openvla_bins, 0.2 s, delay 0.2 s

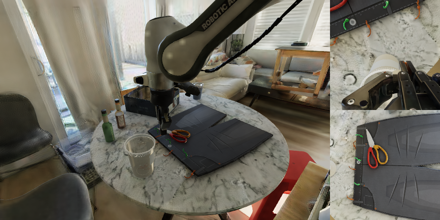R -6 74 566, 2 88 47, 24 45 -86, 7. Camera 515, -3 -89 -45

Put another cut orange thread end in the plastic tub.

112 129 129 127 112 120 0
